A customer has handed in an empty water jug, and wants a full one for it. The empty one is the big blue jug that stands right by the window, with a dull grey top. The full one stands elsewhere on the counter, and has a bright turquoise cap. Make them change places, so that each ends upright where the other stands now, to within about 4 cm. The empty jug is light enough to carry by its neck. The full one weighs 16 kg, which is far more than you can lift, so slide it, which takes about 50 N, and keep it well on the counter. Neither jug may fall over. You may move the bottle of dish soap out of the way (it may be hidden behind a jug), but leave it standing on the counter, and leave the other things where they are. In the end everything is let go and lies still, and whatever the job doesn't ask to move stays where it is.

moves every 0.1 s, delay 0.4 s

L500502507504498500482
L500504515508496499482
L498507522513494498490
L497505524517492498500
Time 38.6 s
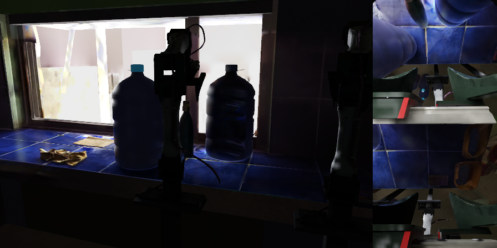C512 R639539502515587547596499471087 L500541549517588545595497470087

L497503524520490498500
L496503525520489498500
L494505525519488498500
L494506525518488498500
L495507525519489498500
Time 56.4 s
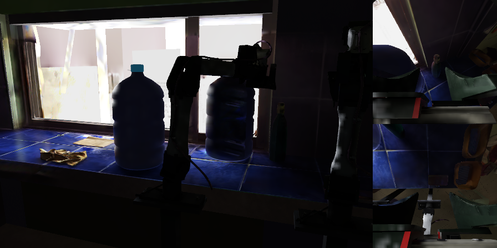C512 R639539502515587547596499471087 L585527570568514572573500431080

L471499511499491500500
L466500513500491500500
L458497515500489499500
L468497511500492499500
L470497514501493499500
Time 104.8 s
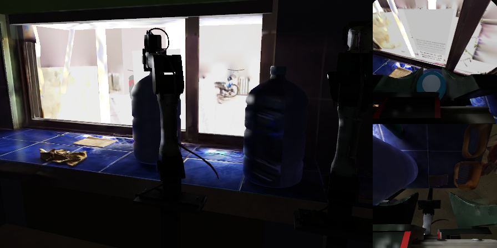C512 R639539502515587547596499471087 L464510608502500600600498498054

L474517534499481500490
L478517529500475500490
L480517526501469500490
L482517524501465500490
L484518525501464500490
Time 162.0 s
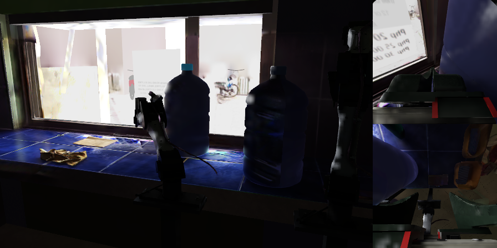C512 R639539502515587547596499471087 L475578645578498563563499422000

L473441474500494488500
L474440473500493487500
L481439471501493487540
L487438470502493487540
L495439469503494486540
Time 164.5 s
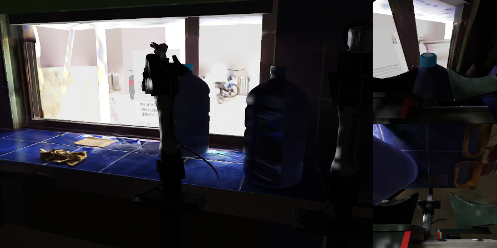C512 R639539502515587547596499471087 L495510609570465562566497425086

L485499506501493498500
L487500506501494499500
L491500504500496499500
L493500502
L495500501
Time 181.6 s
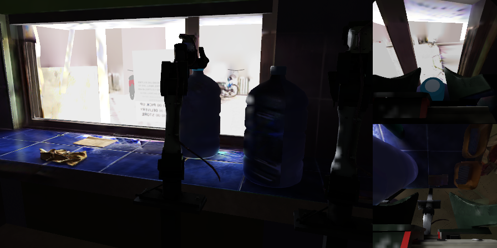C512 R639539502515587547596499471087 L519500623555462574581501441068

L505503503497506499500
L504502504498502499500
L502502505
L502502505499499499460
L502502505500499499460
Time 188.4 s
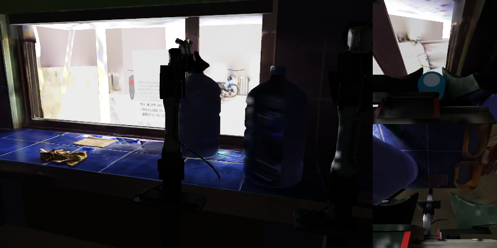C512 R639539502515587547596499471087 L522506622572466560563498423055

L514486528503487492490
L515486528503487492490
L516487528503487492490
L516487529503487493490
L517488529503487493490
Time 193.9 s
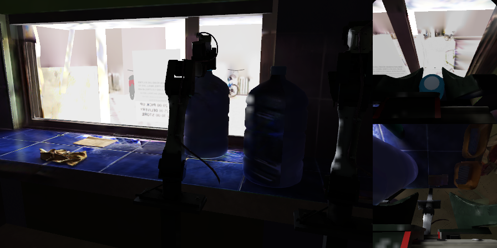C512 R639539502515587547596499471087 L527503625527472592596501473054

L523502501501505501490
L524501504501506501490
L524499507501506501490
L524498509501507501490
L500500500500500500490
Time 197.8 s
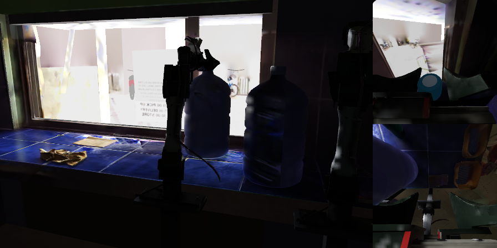C512 R639539502515587547596499471087 L533503619573463557562501421065

L501512508494501500500
L501514507494501499500
L501515507495501499500
L501515507495501499500
L501515507494501499500
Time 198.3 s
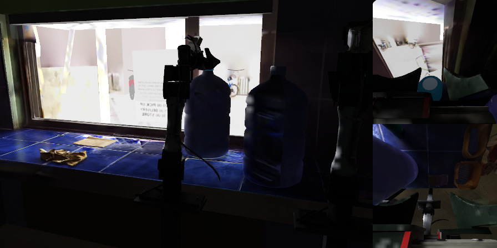C512 R639539502515587547596499471087 L534501620575463556560501420065

L501514507495501500500
L501510505496501500500
L501509504
L500508504
L500508504
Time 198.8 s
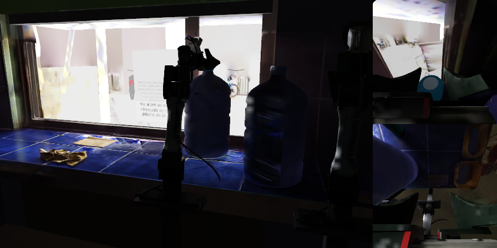C512 R639539502515587547596499471087 L534502620575464556560500420065

L501507504
L500506504
L500505503
L500505503
L497505502
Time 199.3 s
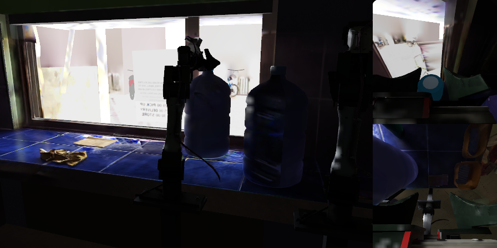C512 R639539502515587547596499471087 L534503620575465556559498419065

L494504500500499499500
L494504500
L495507500
L496508501
L497505501
L498500500
L498496500
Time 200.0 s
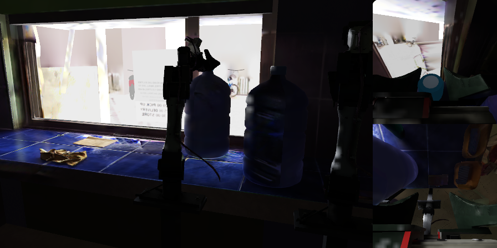C512 R639539502515587547596499471087 L534504620575465555559498419065

L499493499
L499491499
L499490498
L499490498
L499490498
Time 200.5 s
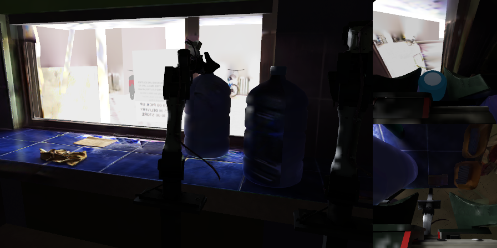C512 R639539502515587547596499471087 L534507622575466556559496419065

L499490498
L499490498
L499490498
L499490498
L503490499502498500496
L508488501502497499495
L513486503503497498460
L515488503504496497460
L514487507505492496460
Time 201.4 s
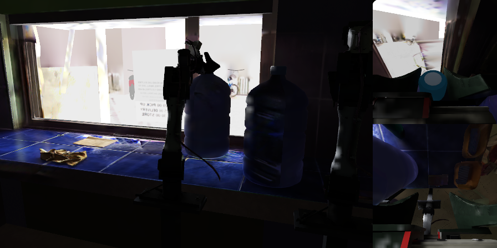C512 R639539502515587547596499471087 L534507622575467557559495419065

L516488507505491495460
L519488508505491494460
L521487509505490493490
L524487512505490494490
L526486515504490494490
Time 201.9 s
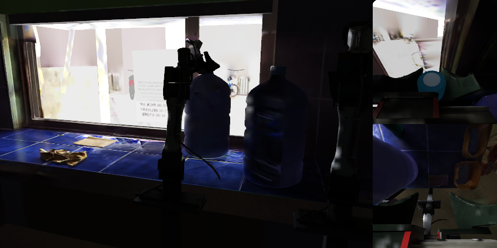C512 R639539502515587547596499471087 L535507621577469555557495418055

L529485518504490494490
L530485519504490495490
L530486519504490495490
L530487518505490495490
L531487518505490495490
L532488519505490495490
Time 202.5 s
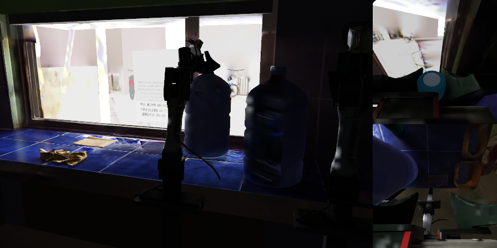C512 R639539502515587547596499471087 L536507623577470556557494418055

L532489519505490496490
L533490518505490496490
L533491518505490496490
L534492518505490497490
L530491514507483497490
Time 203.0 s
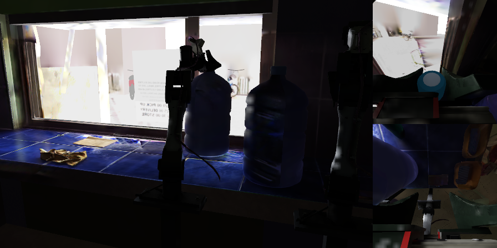C512 R639539502515587547596499471087 L537506627578473556556492418055

L535487520509471495490
L539481533511455491490
L536478543512442488490
L537479538512439489490
L538481531511437491490
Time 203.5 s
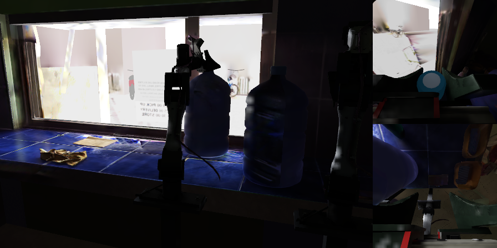C512 R639539502515587547596499471087 L536508622588481543543495410055

L539483526511435492490
L538485520510434493490
L536488514509434495490
L541487512510429494490
L548484524514414491490
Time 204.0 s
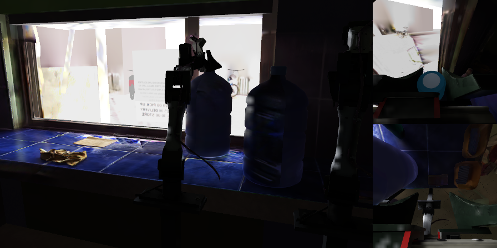C512 R639539502515587547596499471087 L539507625583479552553497415054

L557481536515400488490
L553484535514401491490
L559483533514405491490
L557485533514404493490
L559484535514407494490
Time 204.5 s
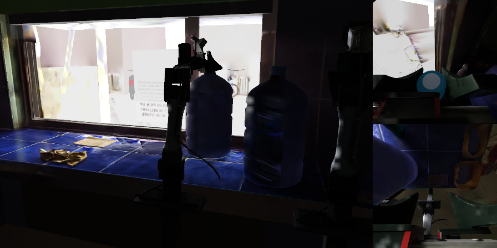C512 R639539502515587547596499471087 L539509619587483546547500411054

L568483533515412494490
L569482533515414495490
L560483535514416495490
L572479540516412494490
L561480543515413495490
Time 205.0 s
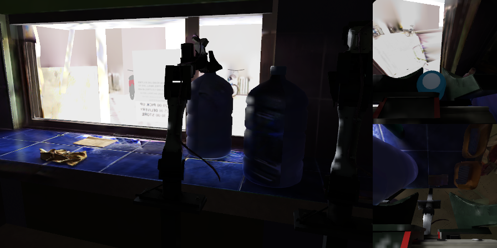C512 R639539502515587547596499471087 L538509621579482558559499419054

L571478544516412495490
L572477545516414495490
L562478548515415495490
L558481540515425495490
L554487529513430498490
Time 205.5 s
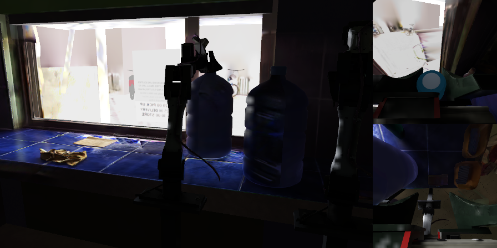C512 R639539502515587547596499471087 L538509621579483559559498420054

L548494516511439501490
L554492514513442501490
L557488520517438501490
L561483537524428499490
L554487527522431497490
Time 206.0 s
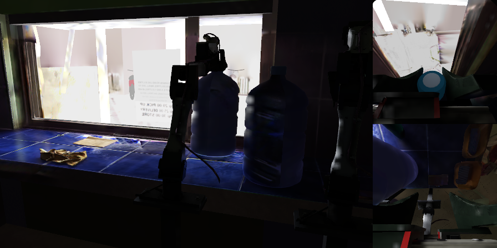C512 R639539502515587547596499471087 L544507627558482580581499441055

L547495508516446499490
L556493497517455499490
L564488502525453497490
L569480520533446495490
L565481514532447494490
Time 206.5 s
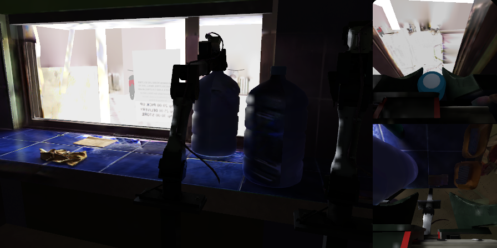C512 R639539502515587547596499471087 L543507627552485584585499448054

L567481510531453494490
L569476519535450494490
L566480511531456494490
L568475519536453494490
L567472524538449492490
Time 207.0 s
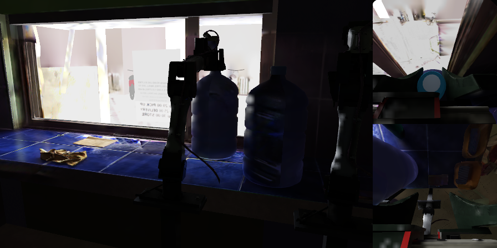C512 R639539502515587547596499471087 L542509623554494584584499446054

L566475518534454494490
L567475517533456494490
L562475521533455494490
L567471521535458495490
L567471522533459494490
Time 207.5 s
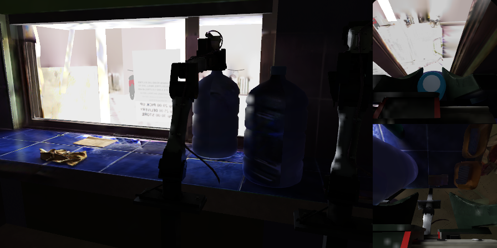C512 R639539502515587547596499471087 L542509624551494586586499448054

L565471522533461495490
L500500500500500500490
L500500500500500500490
L499501504
L496501503
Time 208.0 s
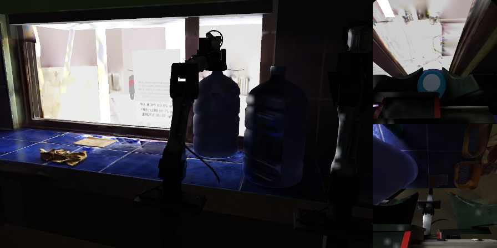C512 R639539502515587547596499471087 L543509625550496586586499450054

L495501503
L495501503
L495501503
L498499499502503498514
L500496495503507497512
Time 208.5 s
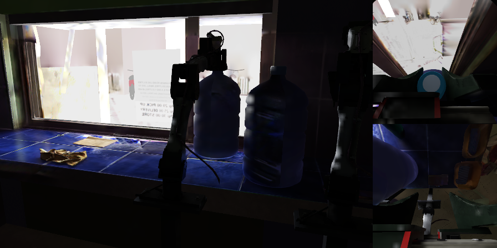C512 R639539502515587547596499471087 L543510625551497586586499449054

L500496491506512495510
L500499486506516494500
L502500486506518494500
L503502486505519494500
L502504487505520493500
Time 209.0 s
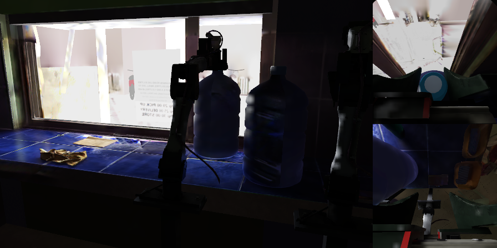C512 R639539502515587547596499471087 L543508626552493585585498447065

L500505489504519493500
L500508490502519493500
L501511491501520493500
L501512492499518495500
L500514493497516496500
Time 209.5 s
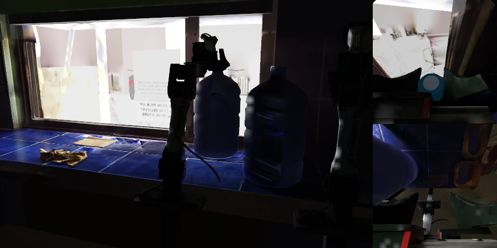C512 R639539502515587547596499471087 L545505622567474569572500430065

L500512495496511498500
L498506494497507499500
L496499494499504500500
L496497495
L496496497
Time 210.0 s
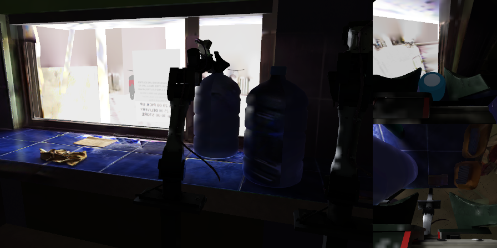C512 R639539502515587547596499471087 L546506621577464552556499417065

L497495498
L498493500
L499491500
L501490501
L502490501
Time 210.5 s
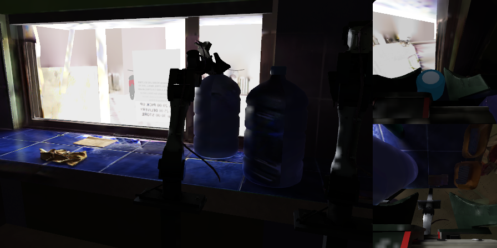C512 R639539502515587547596499471087 L547508620579465550552496415065

L500492501
L500494500
L500493500
L500493500
L500493500
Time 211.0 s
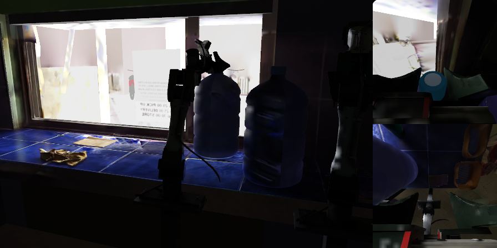C512 R639539502515587547596499471087 L547506621580466549551496414065

L500493500
L500493500
L500493500
L504492499502498498500
L511489499502498498500
L517487499503497497460
L522485500504497496460
L526482503505494495460
L529481501505493493460
L531481499506493493460
L533480498506493492490
